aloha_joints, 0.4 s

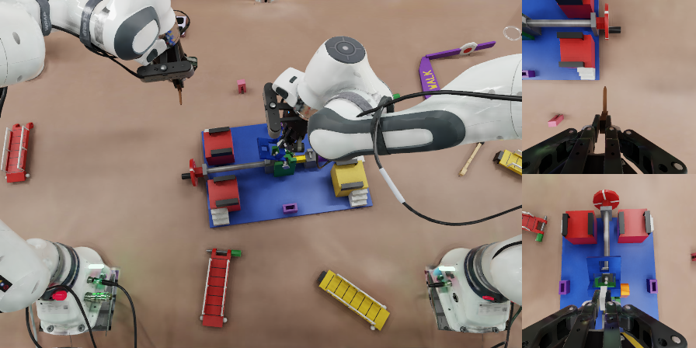R joints 24 5 30 -130 11 145 -52, 313 -38 188, -4 25 -97, 99 15 0, 10. L joints -37 6 6 -122 -1 128 141, 481 249 207, 0 0 -100, -14 99 0, 9. Camera -94 15 1027, 35 1 -94, 1 -100 -1
[-0.653, 0.100, 0.101, -2.129, -0.015, 2.238, 2.453, 0.11, 0.413, 0.095, 0.531, -2.261, 0.189, 2.529, -0.902, 0.12]

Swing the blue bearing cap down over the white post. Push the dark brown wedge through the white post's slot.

[-0.653, 0.100, 0.101, -2.128, -0.015, 2.238, 2.453, 0.01, 0.413, 0.115, 0.529, -2.278, 0.181, 2.568, -0.900, 0.00]
